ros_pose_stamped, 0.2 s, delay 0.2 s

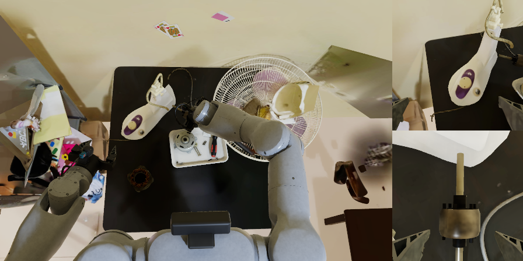R 540 11 56, 41 25 -88, 83 -51 24, 59. L 351 308 253, 78 -19 -60, -26 -97 -2, 83. Camera 21 17 1334, 33 -2 -94, -3 -100 1
right_pose: {position: {x: 0.5400, y: 0.0114, z: 0.0558}, orientation: {x: -0.833, y: -0.495, z: -0.248, w: 0.004}}
right_gripper: {position: 0.0586}
left_pose: {position: {x: 0.3509, y: 0.3080, z: 0.2530}, orientation: {x: 0.886, y: -0.121, z: 0.445, w: 0.048}}
left_gripper: {position: 0.0826}

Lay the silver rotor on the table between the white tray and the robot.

right_pose: {position: {x: 0.5464, y: 0.0182, z: 0.0385}, orientation: {x: -0.832, y: -0.496, z: -0.248, w: 0.003}}
right_gripper: {position: 0.0580}
